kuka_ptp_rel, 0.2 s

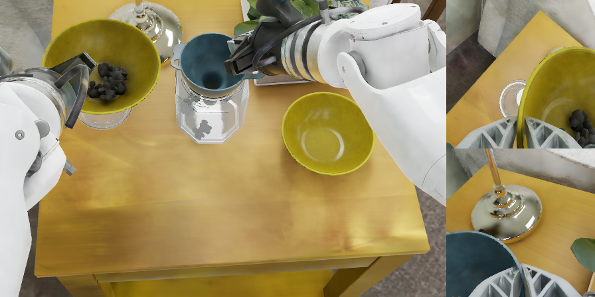R joints -46 -101 72 -38 -2 32 22, 651 98 152, 56 50 -66, 57 -81 -14, 5. L joints 86 -51 -88 -102 -101 32 59, 532 339 216, 64 6 -76, 53 -76 39, 5. Camera 144 178 835, 44 -7 -89, -4 -100 6

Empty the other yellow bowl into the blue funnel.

R: GRIP(0.0)
L: PTP_REL {A1 -0.30, A2 -0.03, A3 0.06, A4 -0.06, A5 0.05, A6 0.01, A7 0.22}
L: GRIP(0.0)
